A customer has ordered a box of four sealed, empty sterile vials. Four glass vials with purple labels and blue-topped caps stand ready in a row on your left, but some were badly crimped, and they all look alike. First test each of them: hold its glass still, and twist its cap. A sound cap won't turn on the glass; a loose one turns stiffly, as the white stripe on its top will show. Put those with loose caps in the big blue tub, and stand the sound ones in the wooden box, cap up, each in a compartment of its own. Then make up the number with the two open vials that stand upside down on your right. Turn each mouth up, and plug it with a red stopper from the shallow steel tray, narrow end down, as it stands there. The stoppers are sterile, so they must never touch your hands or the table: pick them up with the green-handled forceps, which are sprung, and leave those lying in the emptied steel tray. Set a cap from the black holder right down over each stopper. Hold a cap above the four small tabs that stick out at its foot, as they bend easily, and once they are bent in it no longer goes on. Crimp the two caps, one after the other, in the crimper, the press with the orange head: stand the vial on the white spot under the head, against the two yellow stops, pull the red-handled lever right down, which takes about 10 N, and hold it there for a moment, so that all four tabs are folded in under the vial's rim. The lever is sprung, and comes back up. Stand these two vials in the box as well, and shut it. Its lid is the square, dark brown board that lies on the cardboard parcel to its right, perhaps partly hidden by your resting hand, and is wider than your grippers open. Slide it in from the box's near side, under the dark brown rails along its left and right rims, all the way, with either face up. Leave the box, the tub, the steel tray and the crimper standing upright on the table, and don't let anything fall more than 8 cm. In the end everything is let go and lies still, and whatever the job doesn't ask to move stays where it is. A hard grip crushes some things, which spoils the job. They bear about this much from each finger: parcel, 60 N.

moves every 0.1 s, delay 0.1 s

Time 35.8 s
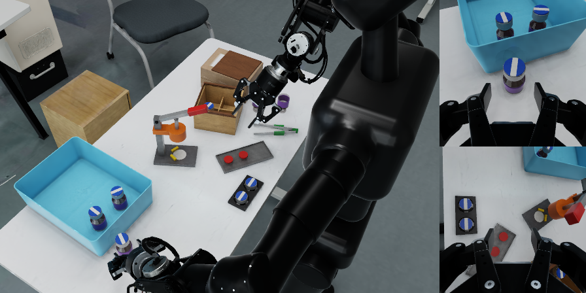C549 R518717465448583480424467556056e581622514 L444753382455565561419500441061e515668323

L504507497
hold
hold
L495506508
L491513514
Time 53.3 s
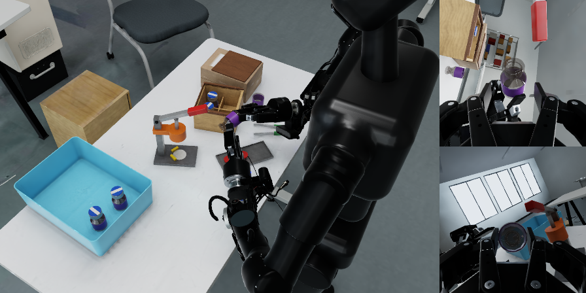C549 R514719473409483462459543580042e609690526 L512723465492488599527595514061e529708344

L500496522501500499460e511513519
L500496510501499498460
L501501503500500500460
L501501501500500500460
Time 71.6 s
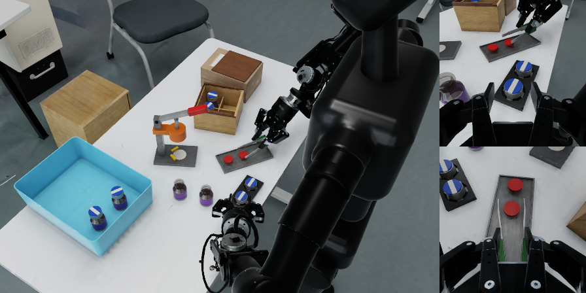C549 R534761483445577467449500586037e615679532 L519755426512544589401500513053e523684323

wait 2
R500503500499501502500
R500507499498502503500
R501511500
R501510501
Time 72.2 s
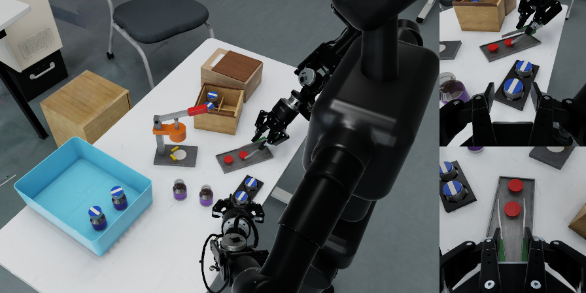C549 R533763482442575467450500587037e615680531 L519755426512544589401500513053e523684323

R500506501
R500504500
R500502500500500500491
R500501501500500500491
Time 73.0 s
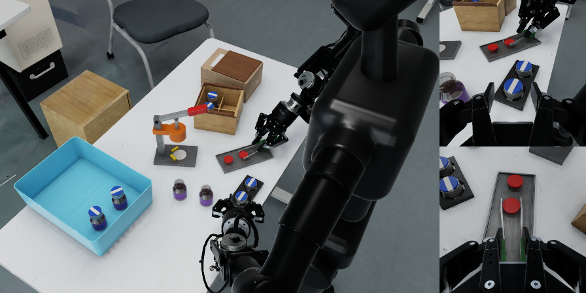C549 R533765483442575467451500587032e615681531 L519755426512544589401500513053e523684323

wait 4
R500490499
R499480499
R483477491
R470480483501498501500
R459480470500496502500
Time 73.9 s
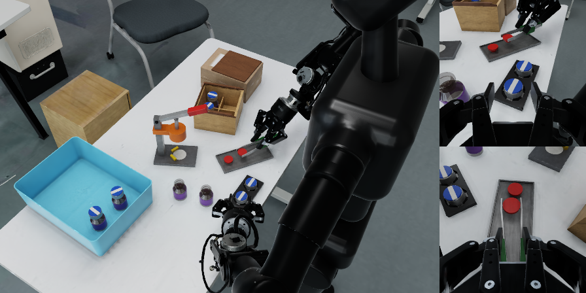C549 R531760480443576467450501587032e612680531 L519755426512544589401500513053e523684323

R453481467500497501500
R451481465500496501500
R451481465500496502500
R451482465499497502500
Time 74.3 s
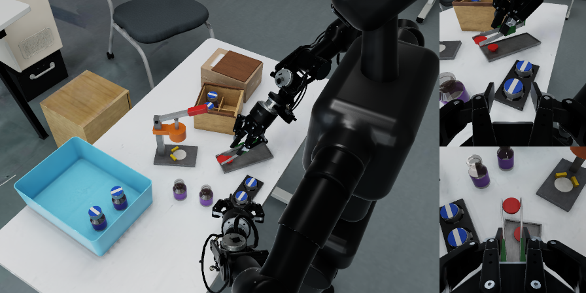C549 R513753467445576465446500584032e595684526 L519755426512544589401500513053e523684323

R452482464499496501500e446488477
R453482464500496501500e445480475
R451481467502496502500
R460487471501497501500
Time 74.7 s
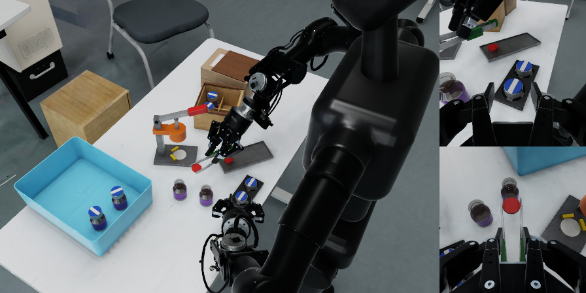C549 R494747454446575462443500582032e576681516 L519755426512544589401500513053e523684323

R470493476500497500500
R484503487e482489484
R494509496e490491492
R499509501
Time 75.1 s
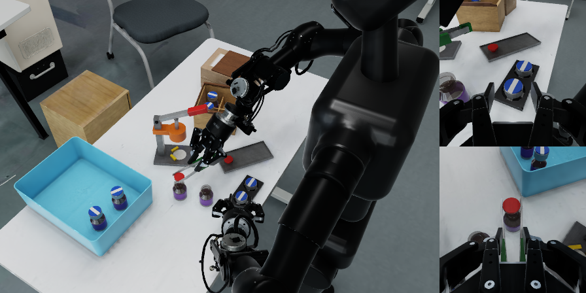C549 R484747446447575460440501580032e566678507 L519755426512544589401500513053e523684323

R499505500
R499502499
hold
hold
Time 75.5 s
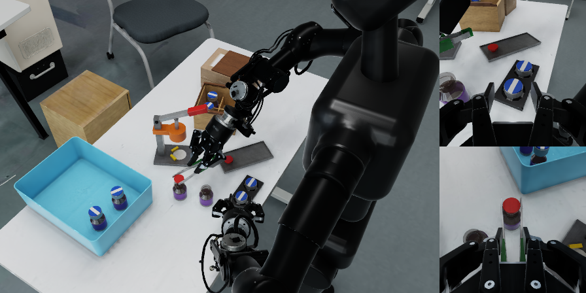C549 R484749446447575460440500580032e565678506 L519755426512544589401500513053e523684323

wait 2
R500501500
R499502499
R499503499
R500503499
R500503500
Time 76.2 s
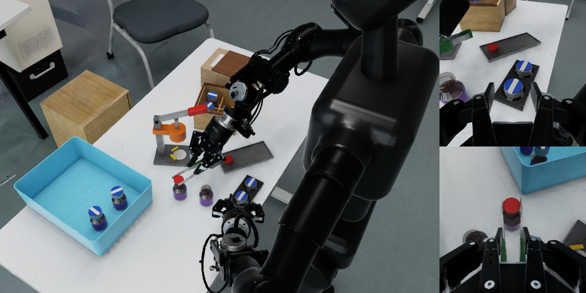C549 R483749446447575460440500580032e564678506 L519755426512544589401500513053e523684323

R500503500e497494500
R500502500e497493499
R499501502
R499500501500501501505
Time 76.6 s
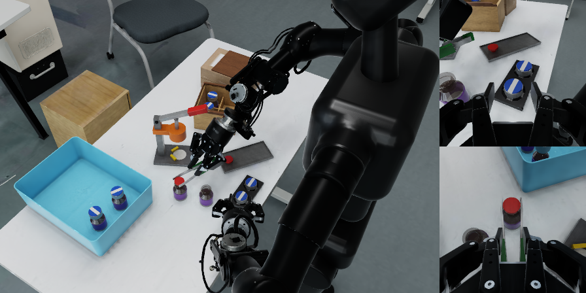C549 R484751446447575460440500580032e564677505 L519755426512544589401500513053e523684323

R499500500500501501505
hold
hold
hold
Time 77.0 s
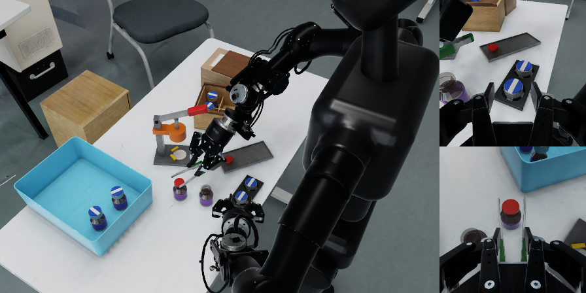C549 R483751446446575461440500580037e564677506 L519755426512544589401500513053e523684323

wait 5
R501491501
R501483502
R512487517
R525496529501501500500
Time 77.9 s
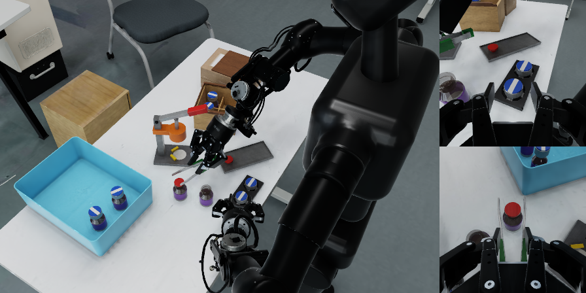C549 R485747446447574460440500580037e566675508 L519755426512544589401500513053e523684323

R539505544501503499500
R547508550501503499500e541488541
R552515552501505498500e545490537
R553518548501506498500
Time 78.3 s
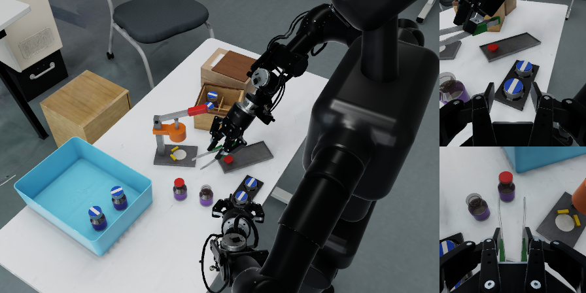C549 R501748462446575462443500582037e578672522 L519755426512544589401500513053e523684323

R551522538501507498500
R547525532502507498500
R530524518501504498500
R513523508
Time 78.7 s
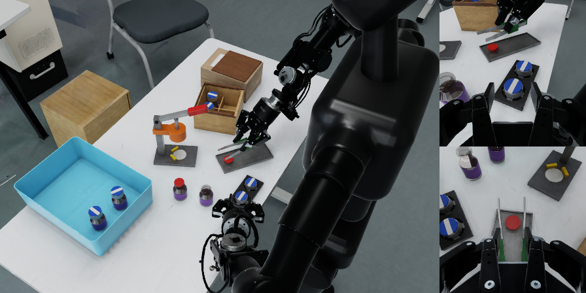C549 R519757476444576468450500586037e594672531 L519755426512544589401500513053e523684323

R502512503
R502505500
hold
hold
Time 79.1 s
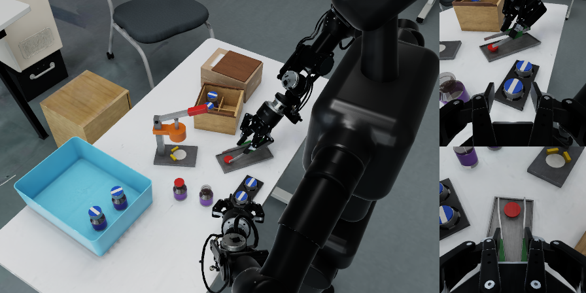C549 R521761477444577468451500587037e595674530 L519755426512544589401500513053e523684323

R500504500
R500508501
R501510500
R501510500
R501507500
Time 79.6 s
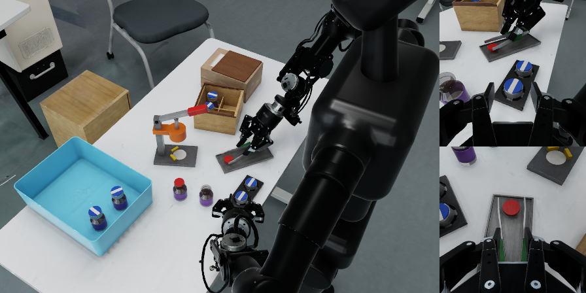C549 R521764477444577469451500587037e595675530 L519755426512544589401500513053e523684323

R501505500
R500502500500500500491
R500501500500500500491
R500501500500500500494
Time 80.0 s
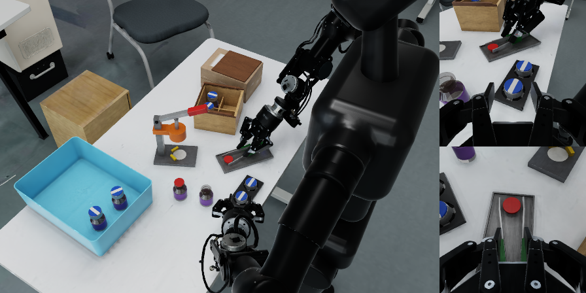C549 R521765477444577468451500587033e594676529 L519755426512544589401500513053e523684323

hold
hold
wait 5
R500489499
R500479498
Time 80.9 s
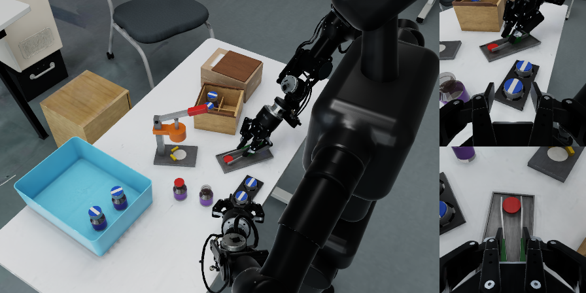C549 R521765477444577468451500587032e594676529 L519755426512544589401500513053e523684323

R489473484500499501500
R481474469500497501500
R476474453500494501500
R474475449500494501500
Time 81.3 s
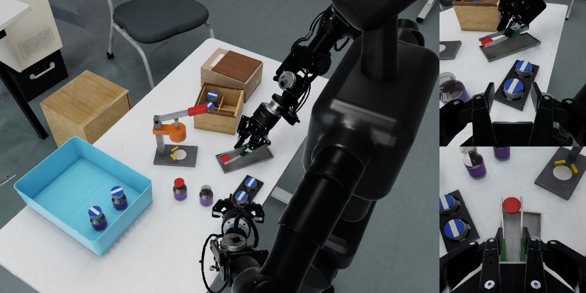C549 R517757469446577467449500586032e590674528 L519755426512544589401500513053e523684323

R473474445499494502500
R473475446500494501500
R477481454500495501500
R480485461500496502500
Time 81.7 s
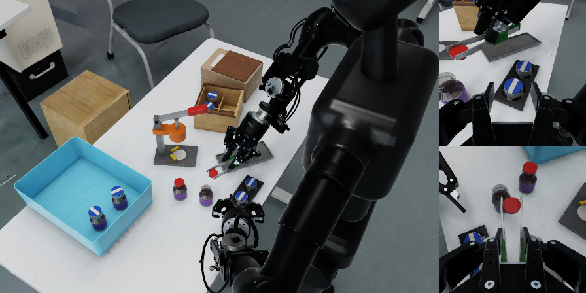C549 R507748448448577463442500582032e576675519 L519755426512544589401500513053e523684323

R490499479e481494484
R495507491e489494491
R499510500
R499505500
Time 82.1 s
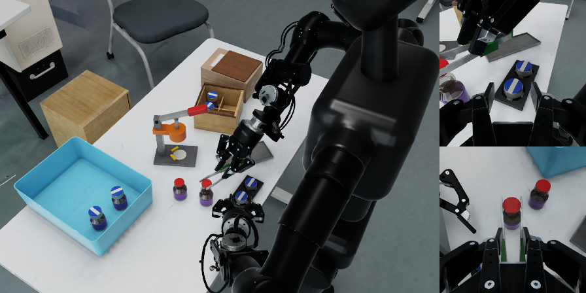C549 R504748441448577462440499580032e569674513 L519755426512544589401500513053e523684323

R499502500
hold
hold
hold
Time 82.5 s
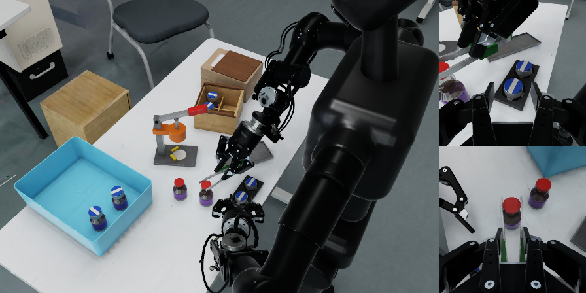C549 R503749441448577462440499580032e568675513 L519755426512544589401500513053e523684323

R500501499
R499503499
R500503500
R500503500
R500503500
R500503500e497496499
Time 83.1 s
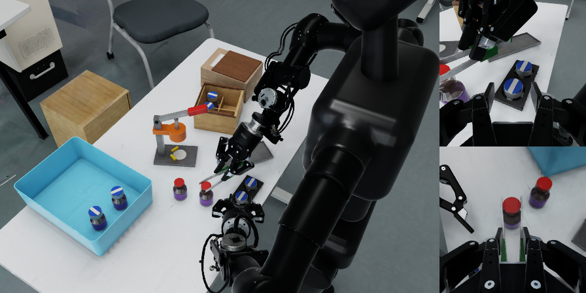C549 R503750440448577462440499580032e568675512 L519755426512544589401500513053e523684323

R500502500e497495499
R499501500
R499501500500500500505
R500500500500500500505
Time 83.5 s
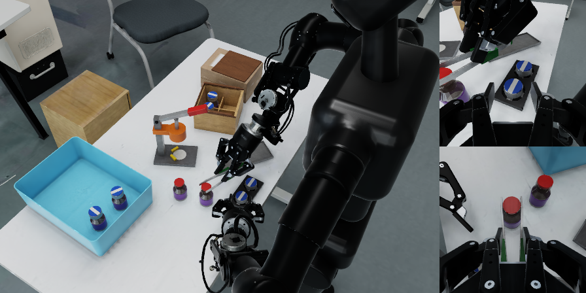C549 R503751440448577462440499580032e568675512 L519755426512544589401500513053e523684323

hold
hold
hold
hold
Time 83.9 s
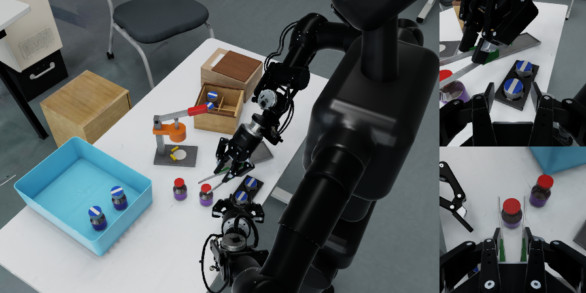C549 R503751440448577462440499580037e568674512 L519755426512544589401500513053e523684323

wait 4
R500492500
R500484501
R506486516499503500500
R513493531499507501500
R521504548500510500500
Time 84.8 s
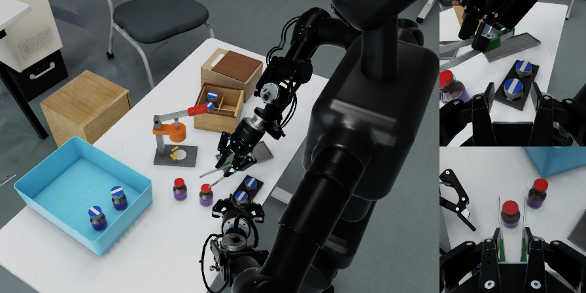C549 R505746444447576463443500582037e571672516 L519755426512544589401500513053e523684323

R528512556500512500500
R528524558500513500500 L501506506
R528533554500512499500 L502512512
R523535540500509499500 L503515516
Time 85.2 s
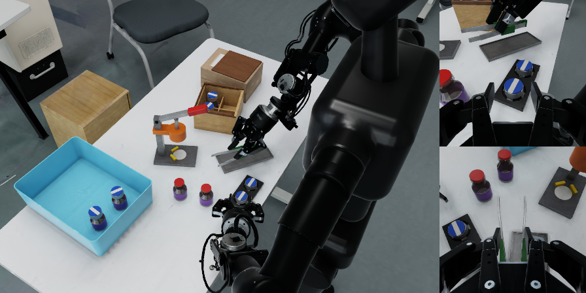C549 R515752465440575472457499590037e584672526 L519756428512545589401500513053e523686325

R516534528500506499500 L503516517
R509527514500503499500 L503516517
R504521506 L502516516
R501512499 L501510511500500499460
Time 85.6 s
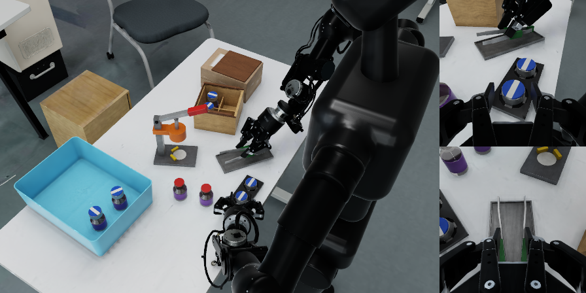C549 R520764475439575476464499593037e591677528 L520763434512545589401500513053e523693330

R501508498 L501505506500500499460
R501504499 L501502502500500500460
R501502499 L501502500500500500465
L501502499500500500465
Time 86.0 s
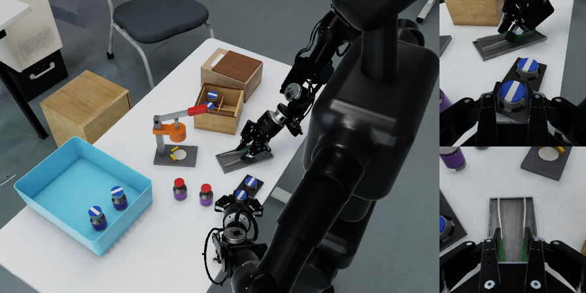C549 R520766475439575476464500593037e591678527 L520765437512544589401500513035e523696332

L501502499499500500465
L501502499
L501502498
L501502498
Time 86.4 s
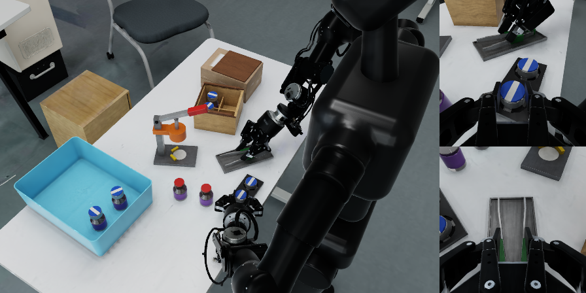C549 R520766475439575476464500593037e591678527 L520765437512544589401500513035e523696332

L501501498
L501501498
L500501499
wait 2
R500501500500500500511
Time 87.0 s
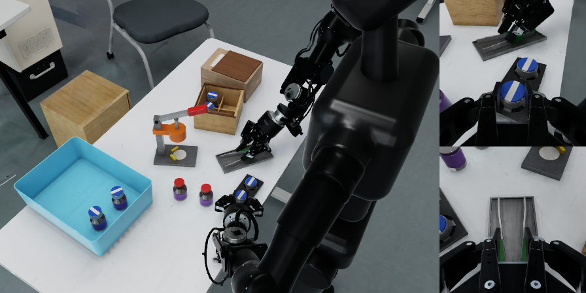C549 R520766475439575476463500593037e591678527 L520765437512544589401500513035e523696332

R500501500500500500511
R500500500500500500507
hold
hold
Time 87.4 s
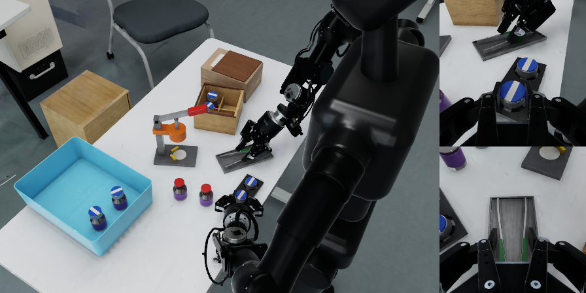C549 R520766475439575476463500593048e591678528 L520765437512544589401500513035e523696332

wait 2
R504485502 L500494499
R507469504 L500487499
R509459526500507501500 L498481501
R511456545500514501500 L496478503
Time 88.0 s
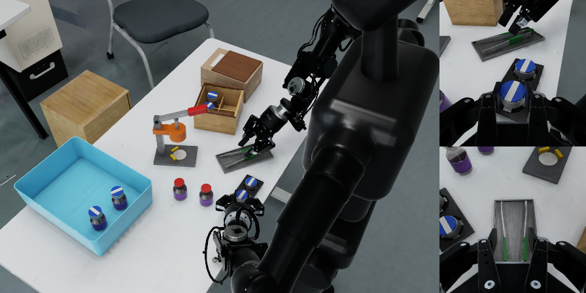C549 R522759476439575476465501594048e594673530 L521762436512546588401500514035e522694331

R505465562501517501500 L483472508502499500490
R497473569501518501500 L471467514502498501490
R491480573501519501500 L460464517501497502490
R486482575501519501500 L457463518
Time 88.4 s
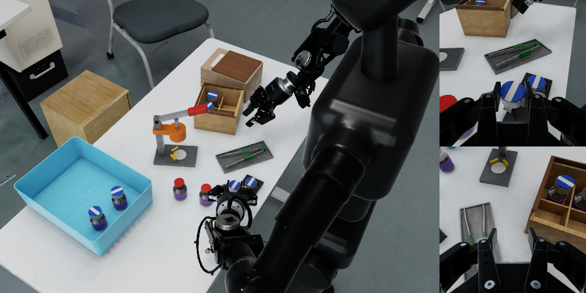C549 R523746500435575491488501599048e606662535 L513753439511546588401501511035e519690330

R484485575501518501500 L450469513502497501490
R483485575502518501500 L446477507502495501490
R482487574501518500500 L443487499501494502490
R480487573501517501500 L440492495501494502490
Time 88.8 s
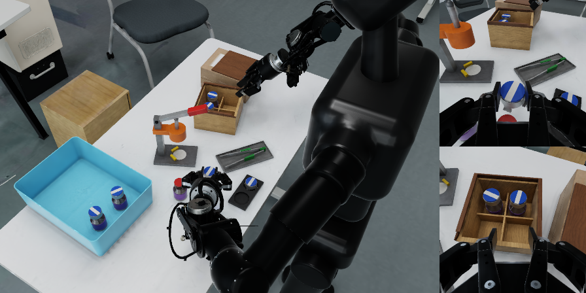C549 R517741530435575509514500599048e609658536 L494743442506545589400501506035e513686333

R477490571501516501500e486508498 L448497495501495501490
R475493568500516501500e478513497 L458499497502496501490
R472500565500515501500 L478504501502498500490e491498511
R469504564500513500500 L491508503e493498508
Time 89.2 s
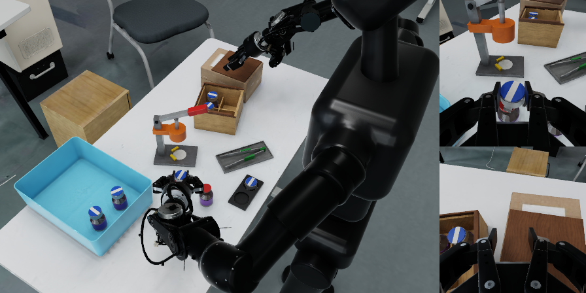C549 R508738560438575525537500593048e602661534 L475744439500545589400501500035e510686338

R472503548500510501500 L499506503
R479502533501507501500 L499502503
R489502514500503500500 L500499503
R496500504 L500498503
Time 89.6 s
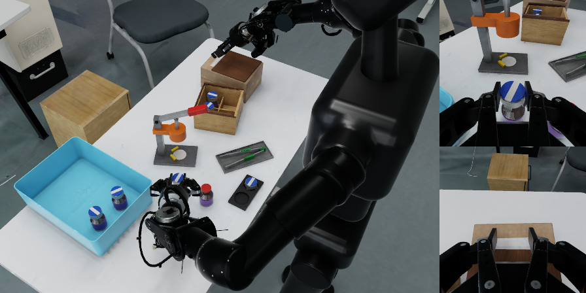C549 R499739578441574532548500588048e588666530 L474747439500545589400501499035e508686340

L500497503
L500497503
L500496502
L500496502
L500497502
